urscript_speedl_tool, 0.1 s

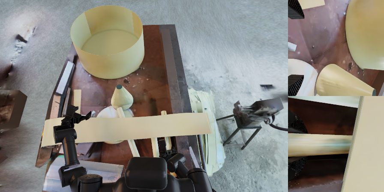R 214 1410 265, 28 82 49, 93 -37 7, 47. L -460 1241 535, 27 59 76, 94 2 -34, 105. Camera 1440, 1 88 47, 100 -1 0

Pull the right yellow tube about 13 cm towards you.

speedl(in_tool([-0.003, -0.002, -0.002, 0.00, 0.00, 0.00]), a=5) # right
rq_move(169) # right
speedl(in_tool([0.000, 0.000, 0.000, 0.00, 0.00, 0.00]), a=5) # left
rq_move(0) # left
